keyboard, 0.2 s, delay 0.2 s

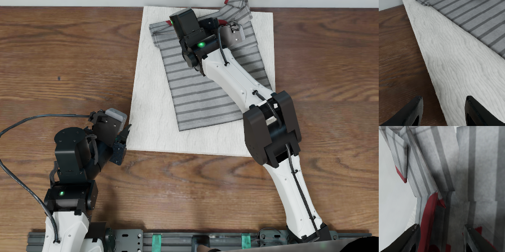R 87 777 562, 39 54 75, 34 67 -66, 38. L -163 739 256, 33 51 80, 91 6 -41, 36. Camera 904, 1 95 33, 100 -1 0

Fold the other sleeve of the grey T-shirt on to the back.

R> d13 r14 s11 i1 q3 l4 z18 L> d8 f3 w5 k2 e4 j2 x1
